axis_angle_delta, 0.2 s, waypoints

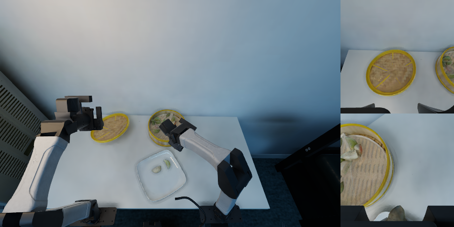R 313 -96 129, 47 -23 -85, -59 -80 -11, 29. L 337 303 299, 75 1 -67, 2 -100 1, 74. Camera -78 -30 893, 63 -4 -77, -2 -100 3

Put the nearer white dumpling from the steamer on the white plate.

right position: -3.8 1.1 0.7; rotation: 0.44 -0.44 0.78 8.1; gripper: 2.3
left rotation: 0.01 0.99 0.16 0.1
